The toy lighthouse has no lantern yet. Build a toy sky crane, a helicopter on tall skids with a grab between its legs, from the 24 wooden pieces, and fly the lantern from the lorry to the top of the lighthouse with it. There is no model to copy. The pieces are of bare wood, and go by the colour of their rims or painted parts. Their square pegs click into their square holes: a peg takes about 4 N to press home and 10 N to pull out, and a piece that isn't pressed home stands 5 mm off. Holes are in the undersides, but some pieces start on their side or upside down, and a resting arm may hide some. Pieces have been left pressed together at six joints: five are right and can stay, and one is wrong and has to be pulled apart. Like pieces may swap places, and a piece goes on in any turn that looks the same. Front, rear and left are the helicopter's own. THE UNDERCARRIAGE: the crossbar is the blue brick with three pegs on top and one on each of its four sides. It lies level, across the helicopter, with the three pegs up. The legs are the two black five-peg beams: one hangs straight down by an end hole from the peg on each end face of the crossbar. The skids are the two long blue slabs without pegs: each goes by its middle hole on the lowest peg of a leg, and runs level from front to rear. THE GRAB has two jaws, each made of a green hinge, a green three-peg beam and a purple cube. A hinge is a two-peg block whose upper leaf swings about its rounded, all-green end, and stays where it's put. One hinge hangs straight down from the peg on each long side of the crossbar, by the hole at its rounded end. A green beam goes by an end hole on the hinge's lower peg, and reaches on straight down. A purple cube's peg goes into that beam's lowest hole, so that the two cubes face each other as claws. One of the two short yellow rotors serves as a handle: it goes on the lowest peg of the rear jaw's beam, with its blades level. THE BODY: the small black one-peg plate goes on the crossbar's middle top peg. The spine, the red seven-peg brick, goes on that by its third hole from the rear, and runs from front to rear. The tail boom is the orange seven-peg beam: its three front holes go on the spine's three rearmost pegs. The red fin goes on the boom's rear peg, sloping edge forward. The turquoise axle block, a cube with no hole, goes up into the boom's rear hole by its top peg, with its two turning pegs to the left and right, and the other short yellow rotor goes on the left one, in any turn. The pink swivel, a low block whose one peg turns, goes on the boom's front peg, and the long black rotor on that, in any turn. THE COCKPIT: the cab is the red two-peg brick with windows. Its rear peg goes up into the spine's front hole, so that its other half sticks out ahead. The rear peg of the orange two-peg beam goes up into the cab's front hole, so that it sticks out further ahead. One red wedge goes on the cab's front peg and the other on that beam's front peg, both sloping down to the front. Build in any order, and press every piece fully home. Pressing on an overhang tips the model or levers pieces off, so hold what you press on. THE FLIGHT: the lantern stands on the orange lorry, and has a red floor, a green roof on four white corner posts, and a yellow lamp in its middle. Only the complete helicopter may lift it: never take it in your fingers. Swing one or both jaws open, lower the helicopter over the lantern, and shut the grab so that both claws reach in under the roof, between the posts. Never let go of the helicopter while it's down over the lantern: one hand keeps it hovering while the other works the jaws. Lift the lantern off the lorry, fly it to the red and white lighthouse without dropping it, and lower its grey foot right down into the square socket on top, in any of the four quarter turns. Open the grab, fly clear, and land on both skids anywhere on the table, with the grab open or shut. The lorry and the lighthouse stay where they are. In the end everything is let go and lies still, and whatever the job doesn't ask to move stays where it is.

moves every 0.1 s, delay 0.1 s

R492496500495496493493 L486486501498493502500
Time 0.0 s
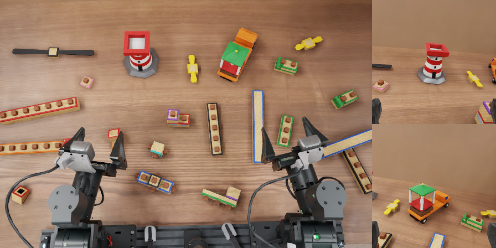C571 R557673309478502597597493522095 L455678304515510598598487487095

R484492501491492485493 L472472501496486504500
R475480502489486476500 L456450501495479506500
R472467504492482471500 L447434501497475509500
R469467508494478467500 L443431500496473510500
R467470511495475466500 L442435498493473511500
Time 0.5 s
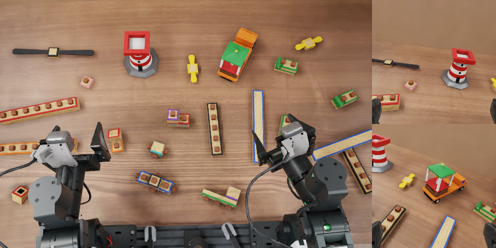C571 R549675309466531589589479541088 L442666305493520598599489509095

R465473513497472466500 L444442496493475511500
R464474514499470467500 L448447494494477510500
R462479516500468469500 L466465495496485508500
R461482517501467471500 L482478497499492506500
R459488517501465472500 L492488497500497505500
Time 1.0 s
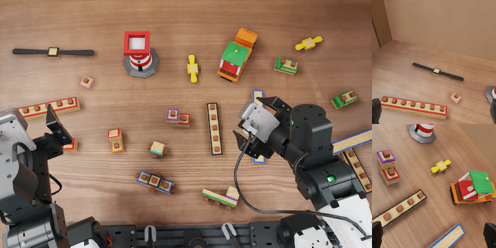C571 R535673312455563564551460576088 L425648305464528589593499538095

R457493516501464474500 L494490498500498504500
R455496515502462476500 L496490498500498504500
R454501514502461478500 L497490499500499503500
R453507511502460480500 L497491499
R452512509501459481500 L498495500
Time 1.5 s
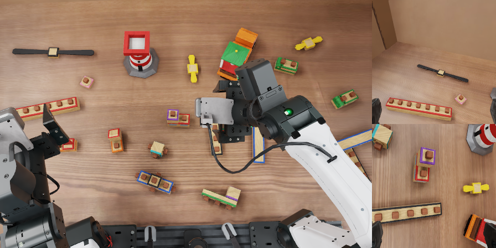C571 R518678316457584532494462592088 L423646304462528588592502539095

R451517504500458483500
R451521502499458485500
R452526497498457487500
R453529494498457488500
R456533489496457490500
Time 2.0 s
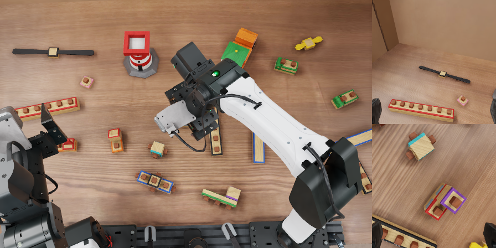C571 R500691314471596501439481577088 L423646304461527588592503540095

R458535486495457491500
R465534485495461493500
R469532485495464495500
R480518492498476499500
R488506500501486502500
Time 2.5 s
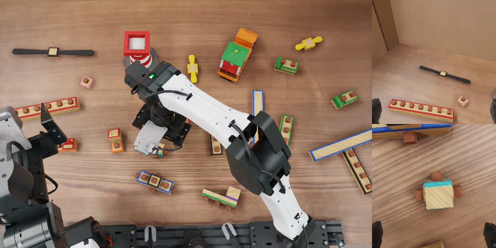C571 R487707306492597478408501539088 L423646304461527588592503540095

R494496503502494503500
R494494505502497502500
R495495504502498502500
R495495504502498502500
R497499502
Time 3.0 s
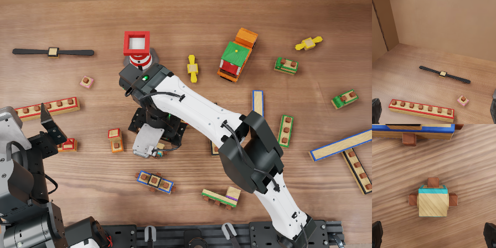C571 R486707306492597478405499532088 L423646304461527588592503540095

R498499502
hold
hold
hold
R500511496500501499500
R501521493500502499500
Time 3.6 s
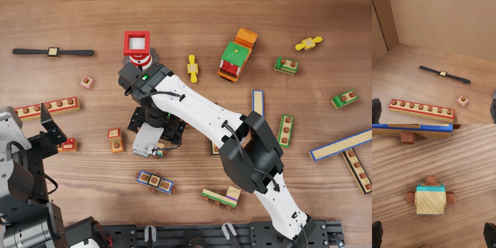C571 R485707307491597479405498531088 L423646304461527588592503540095

R502528489499502498500
R506528486497502497500
R504524488498502498500
R504522489497502498500
R505519489497502497500
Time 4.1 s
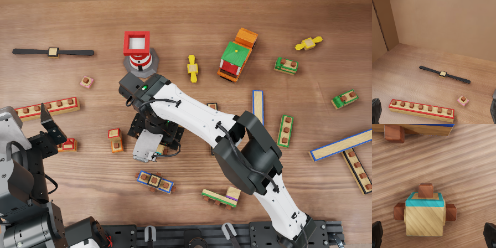C571 R484715305490598480405496530088 L423646304461527588592503540095

R505518489497502497500
R505516490497502497500
R506514491497502497500
R506511492497502498500
R506509492497502498500
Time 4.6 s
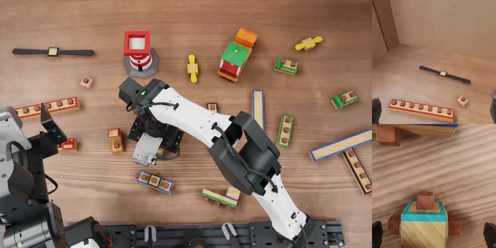C571 R483719304490598480405497530088 L423646304461527588592503540095

R506508492497502498500
R505507493498502498500
R505507493498502498500
R504505494498502498500
R502502497499501499460
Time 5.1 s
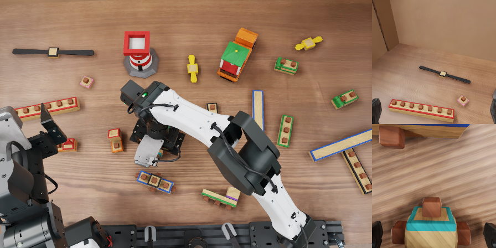C571 R485720303492597479405499531088 L423646304461527588592503540095

R500500498499501500460
R500500499499500500460
R500500499500500500460
R499500499500500501460
R500500499500500500460
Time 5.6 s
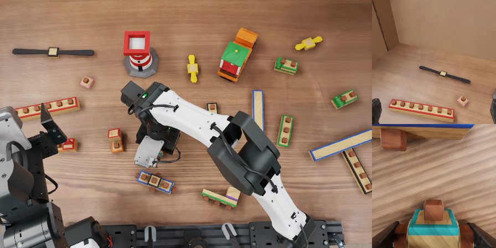C571 R485721303492597479405500532057 L423646304461527588592503540095

hold
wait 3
R500490501500501500490 L500500500500500500467
R501481503500502500490 L500500500500500500467
R499467510502507504490 L500500500500500500485
R495453518505511510490
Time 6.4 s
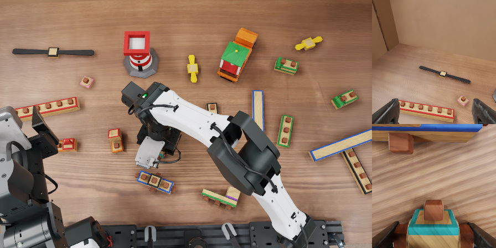C571 R486720302494597477406503533057 L423646304461527588592503540063

R492437530509520518490 L517502511501509494500
R494424540512528524490 L533503523501518489500
R502420540511533527490 L553505532501527482500
R510424534508534527490 L566505535501533477500
R515426528505534528490 L576503529500536474500
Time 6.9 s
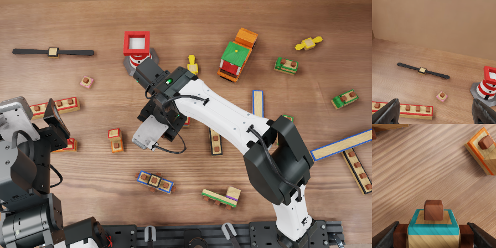C571 R484701313467594494421475557057 L432648311480532593597492523063

R519425525503533529490 L582501522499537472500
R523423520502531530490 L586500512496538471500
R526422516502529531490 L586500505492539470500
R527428509501524529490 L583500496489538471500
R527434505500521527490 L582500490487538473500
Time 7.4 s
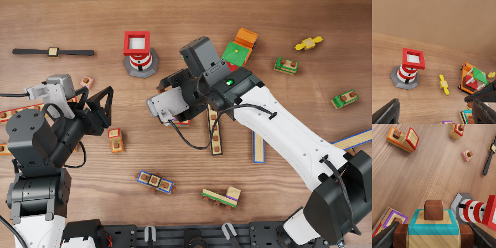C571 R490675324436574523465446577057 L461650319537535586588458479063

R518456501498513518490 L573499483487534476500
R510475499498507510490 L564497479487531479500
R504488499498503505490 L541494482492521486500
R504490500500502503490 L523493488496512491500
R504488501501502503490 L511493493500506495500
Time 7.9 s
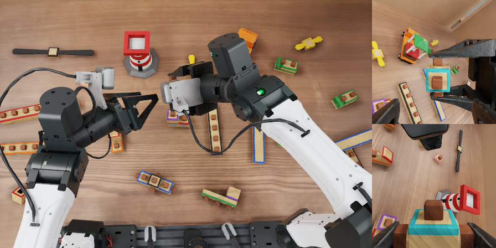C571 R494664324428563531486444581057 L483652316573533559562432461063

R504488502502501503490 L508494495501504497500
R504489501502501502490 L506496496501503499500
R503490501503501502490 L506496496502503499500
R501493500 L504496498
R501497500 L502497498
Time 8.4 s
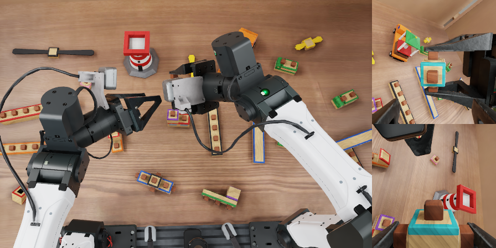C571 R495662325427560532488442581057 L485651315576531557559430459063

hold
R501503500
hold
hold
hold
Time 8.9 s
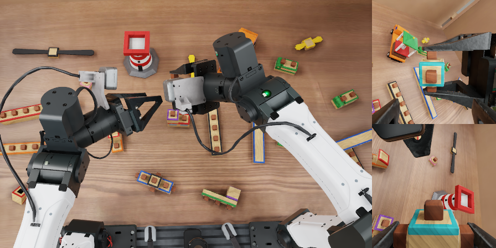C571 R495661324427560533489442581057 L485650315577530556558430458063

hold
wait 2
L507508507
L514513514500501500500
L517521518497500500500
L516526519494497501500
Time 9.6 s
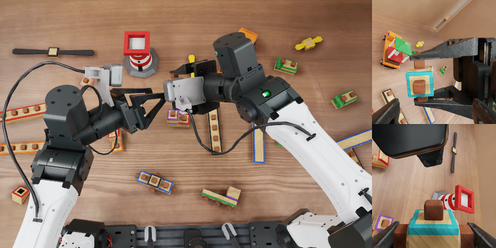C571 R495661324427560533489442581057 L489648317579526555556432452063

L513524516493496501500
L511522515494496501500
L507519514495495501500
L506517512495495502500
L502515509495496502500
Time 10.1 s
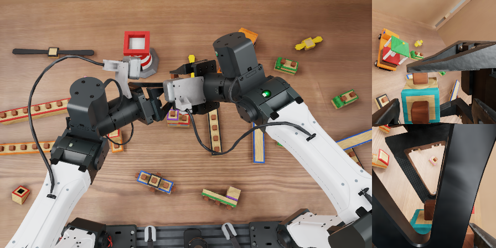C571 R495661324427560533489442581057 L496652322580527554555431453063

L500513508496496502500
L498509507498496501500
L498507506498497501500
L498508506498497501500
L498509505497497501500
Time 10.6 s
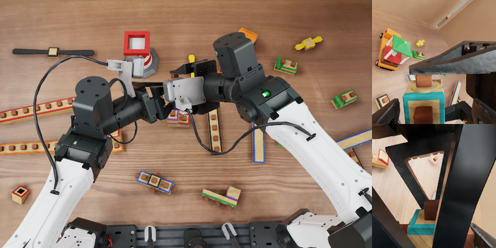C571 R495661325427560533489442581057 L497654323579528554556431454063

L498508504498497501500
L498505502
L499504501499499500460
L500504500499500500460
L500504500499500500460
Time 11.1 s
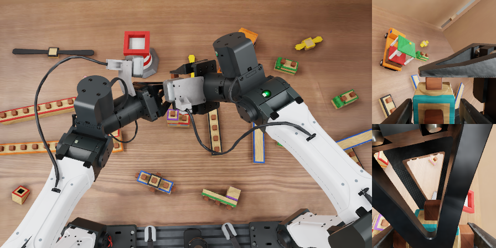C571 R495661325427560533489442581057 L496655324577529556558431457036

L500503499499501500470
L500503499499501500470
L500503499499501500470
L500503498
L501502498
L501502498
L500502499
L500502499
L501502498
L501502498
L501502498
L501501498
L501501498
L501501499
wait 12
R499499501500499500519
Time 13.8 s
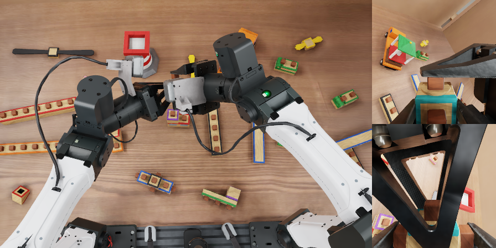C571 R495662325427560533489442581057 L496656324578529556557430457031

R499498501500499500519
R499498501500499500516
R500499502 L498493504503497500490
R500498502 L498492504503497500490
R500498502 L497493504502497500490
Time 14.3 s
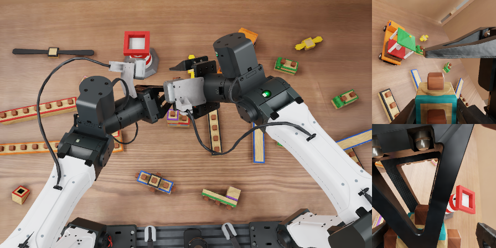C571 R495662324427560532488442581075 L497658323579531553556429457031

R508493499 L497493504502497500490
R516489496 L498493503502497500490
R525483494500502500500 L498493503502498500490
R530477490501503500500 L499493502
R529479499498508500486 L499493501
